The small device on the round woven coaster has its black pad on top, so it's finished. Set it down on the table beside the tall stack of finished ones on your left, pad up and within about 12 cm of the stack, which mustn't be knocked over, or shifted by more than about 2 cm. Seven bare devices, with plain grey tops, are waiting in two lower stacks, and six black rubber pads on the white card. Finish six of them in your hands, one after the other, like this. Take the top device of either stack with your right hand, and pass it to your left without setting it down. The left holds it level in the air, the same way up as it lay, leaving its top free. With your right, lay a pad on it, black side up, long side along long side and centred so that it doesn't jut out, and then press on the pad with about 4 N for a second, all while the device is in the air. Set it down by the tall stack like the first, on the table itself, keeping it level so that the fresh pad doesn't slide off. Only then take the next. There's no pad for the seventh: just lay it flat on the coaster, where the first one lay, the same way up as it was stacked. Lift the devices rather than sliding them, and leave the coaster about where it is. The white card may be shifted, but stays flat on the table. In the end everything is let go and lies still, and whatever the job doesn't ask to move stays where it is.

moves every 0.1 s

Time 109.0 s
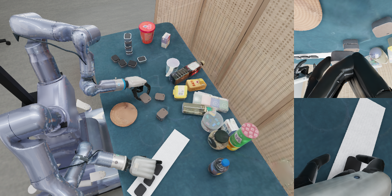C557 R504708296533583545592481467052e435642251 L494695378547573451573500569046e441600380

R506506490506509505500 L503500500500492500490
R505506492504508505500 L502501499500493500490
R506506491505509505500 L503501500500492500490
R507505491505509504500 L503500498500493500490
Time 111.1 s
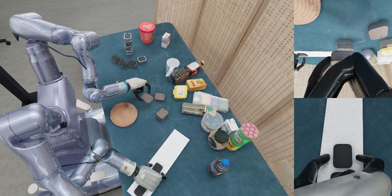C557 R509716287535581547581500441052e436644254 L495696377553573457563500578046e440603377

hold
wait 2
R499503501
R499505501
R499505501
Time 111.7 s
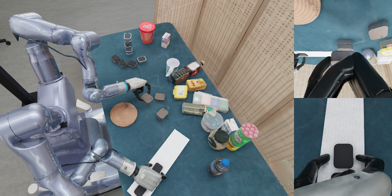C557 R509717287535581547581500441052e436645255 L495696377553573457563500578046e440603377

R500504501
R500503500500500500470
R500502501500500500470
R500501501500500500488
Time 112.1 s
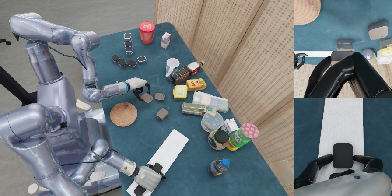C557 R509718287535581547580500441039e436645255 L495696377553573457563500578046e440603377

R500501501500500500493
R500491503500500500493
R500481505500500500493
R502477514500495500490
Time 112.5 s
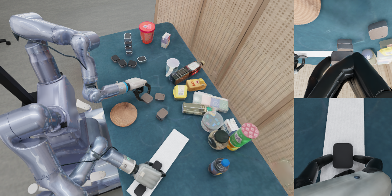C557 R509714290534581548581500442039e437644254 L495696377553573457563500578046e440603377

R503481522500491500490
R503485529500486500490
R502488531500482500490
R503489530500480500490
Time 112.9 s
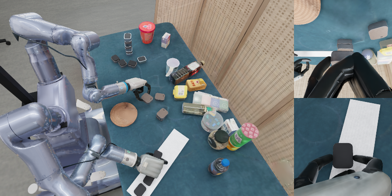C557 R510708301523581554592500460039e441639252 L495696377553573457563500578046e440603377

R503488531500480499490
R503488532500480499490
R502489532500480500490
R503489531500480500490
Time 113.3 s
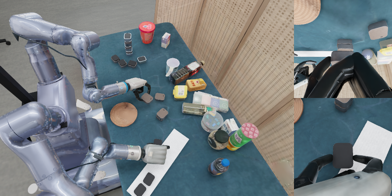C557 R511703314507581559599500487039e447631250 L495696377553573457563500578046e440603377

R502489531500480500490
R502489531499480500490
R503489531499480500490
R503489531500480500490
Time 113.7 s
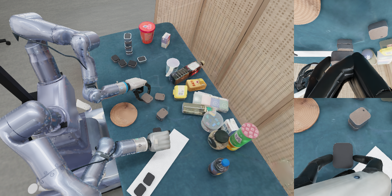C557 R512699328490581558599500516039e454622250 L495696377553573457563500578046e440603377

R503489530500480499490
R503489531500480499490
R503489531500480500490e518483511
R503488531499480500490e517486512
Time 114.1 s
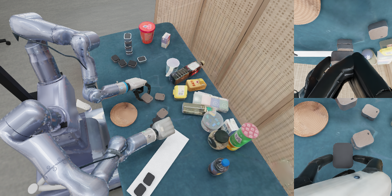C557 R513695340474580554591500543039e461616254 L495696377553573457563500578046e440603377

R503488531499480499490
R501489533500480499490
R500491532500480499490
R496491533500480500490
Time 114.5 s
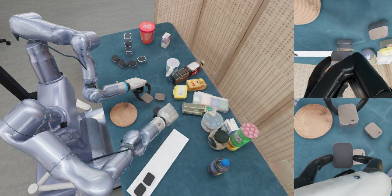C557 R514691353462581544575499566039e464617259 L495696377553573457563500578046e440603377

R494492533500481501490
R487495534500488501490
R483497532500496501490
R489499518
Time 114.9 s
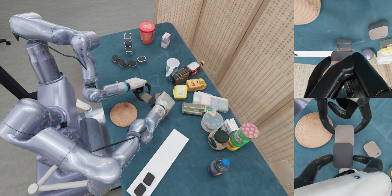C557 R509689365455580538565501576039e469618266 L495696377553573457563500578046e440603377

R493499511
R489501511
R485501513
R493500507
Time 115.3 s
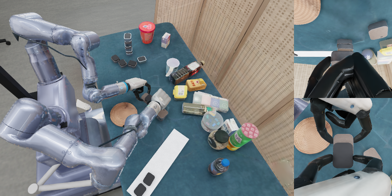C557 R504690370455581538565501576039e472614270 L495696377553573457563500578046e440603377

R495500506
R495501506
R493501506
R495501505
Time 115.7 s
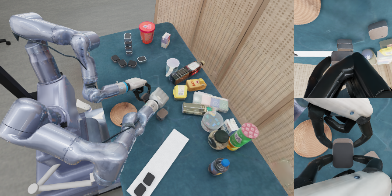C557 R502690372455581538566501575039e473613272 L495696377553573457563500578046e440603377

R496500504
R497502504
R495504504
R496504504
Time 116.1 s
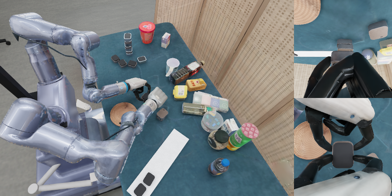C557 R501691373456581538566501575039e474613273 L495696377553573457563500578046e440603377

R497501502
hold
hold
hold
hold
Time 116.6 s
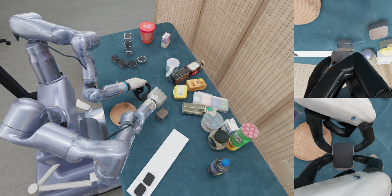C557 R500692374455581538566500576039e474613274 L495696377553573457563500578046e440603377

R501500500500500500519
R501501500500500500519
R501499500500500500511
R500497500
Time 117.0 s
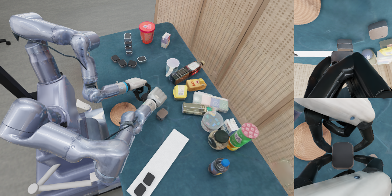C557 R500691374455581538566500576043e474613274 L495696377553573457563500578046e440603377

R499494501
R498493502
R498498502501500500466
R498503502501500500466
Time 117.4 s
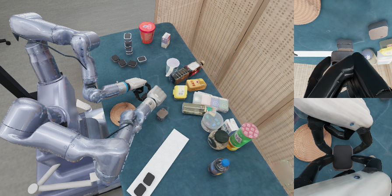C557 R499690374455581539565500576023e475611274 L495696377553573457563500578046e440603377

R498506501500500500485
R499506500
R501506500
R501505500
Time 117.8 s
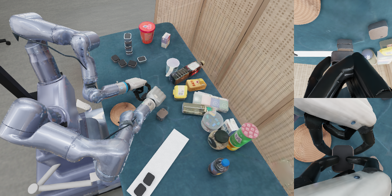C557 R499692374456581538565500576012e474613274 L495696377553573457563500578046e440603377

R500503500
hold
hold
hold
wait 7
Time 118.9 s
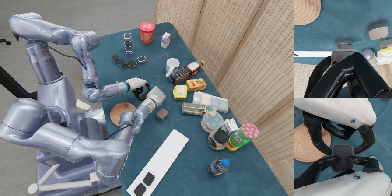C557 R499692375456581539565500576013e474614274 L495696377553574457562500578046e440603377

hold
hold
hold
hold
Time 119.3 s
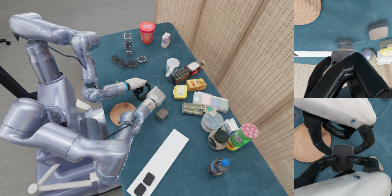C557 R499692375456581539565500576013e474614274 L495696377553574457563500578046e440603377

hold
hold
hold
hold
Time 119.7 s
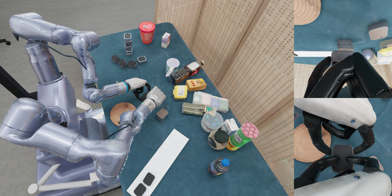C557 R499692375456581539565500576013e474614274 L495696377553574457563500578046e440603377

hold
R500496499 L500501500
R500491499 L500503500
R502491499 L495503510
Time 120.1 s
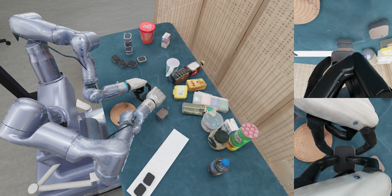C557 R499692374455581538565501576013e474613274 L496696377553573457563500578046e440603377

R505491499 L488504519
R507493497 L483504528
R510493496 L482503530
R510495498499500497540 L481503532
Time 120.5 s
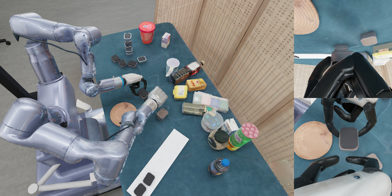C557 R501690372455581538565501576020e474612273 L489697387553573457563500578046e442602382

R510497500498498494540 L481503531
R509500504498497493539 L480503532e505504522
R508502506497497493522 L480503532501501501490e505506524
R505503508497497494512 L481503532
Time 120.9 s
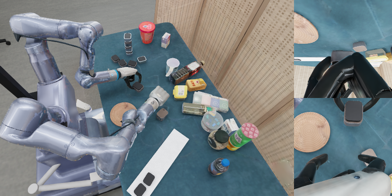C557 R504691373461587532562499579061e475611276 L482698400553573456563500577046e444603390

R506502508497497494505 L481503531
R506503507498497493500 L481504531
R504503508498497493500 L481503532
R504504508497497494500 L480503532501501500490
